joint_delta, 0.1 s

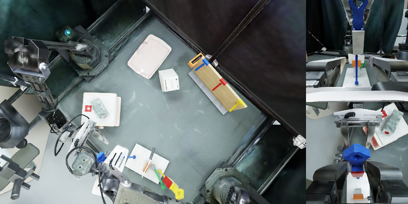R joints 25 15 -20 -5 64 11, -220 27 260, -14 47 -87, 96 27 -1, 22. L joints -56 25 32 109 86 -148, -229 69 178, 26 -96 13, -96 -26 0, 45. Camera -29 -15 885, 11 10 -99, 69 -72 0

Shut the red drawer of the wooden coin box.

R500491525498486504478 L500500500500500500501
